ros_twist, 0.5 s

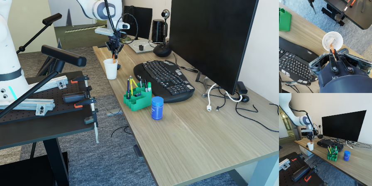R 532 198 132, -6 -8 -100, -58 81 -2, 14. Camera 335 -1006 599, 24 82 -52, 96 -28 0

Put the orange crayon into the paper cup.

twist: {linear: {x: 0.001, y: -0.001, z: 0.001}, angular: {x: 0.00, y: 0.00, z: 0.00}}
gripper: {position: 0.000}
